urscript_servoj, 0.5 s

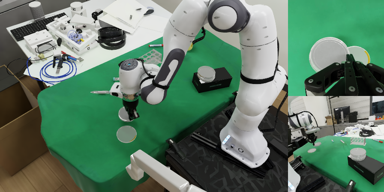R joints 8 25 26 -136 -26 156 -24, 398 304 83, 1 -1 -100, -98 18 -1, 3. Camera -213 736 1053, 52 -43 -74, -63 -78 1
servoj([0.1476, 0.4316, 0.4518, -2.3671, -0.4455, 2.7259, -0.4202])
rq_move(246)

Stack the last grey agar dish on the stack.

servoj([-0.0336, 0.2501, 0.5225, -2.5509, -0.2766, 2.7598, -0.5119])
rq_move(255)
